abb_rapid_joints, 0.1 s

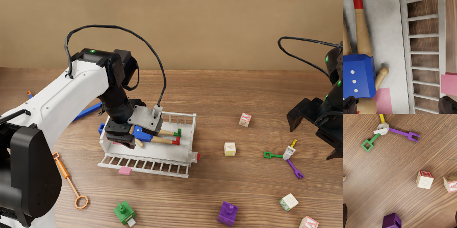R joints -8 103 100 -87 -1 40, 323 -298 192, -1 2 -100, -75 -66 0, 91. L joints -13 114 100 -76 11 88, 364 132 137, -3 -20 -98, -98 20 -1, 64. Camera 7 -5 703, 60 6 -80, 5 -100 -4
T_ROB_R: MoveAbsJ [-8.2,103.2,99.8,-87.4,-0.5,40.0], vmax, fine, tool0;
T_ROB_R: g_MoveTo 91.0;
T_ROB_L: MoveAbsJ [-13.5,113.9,100.1,-75.7,10.9,88.3], vmax, fine, tool0;
T_ROB_L: g_MoveTo 64.1;

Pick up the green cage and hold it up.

T_ROB_L: MoveAbsJ [-16.9,106.1,90.9,-74.3,4.6,91.9], vmax, fine, tool0;
T_ROB_L: g_MoveTo 65.2;
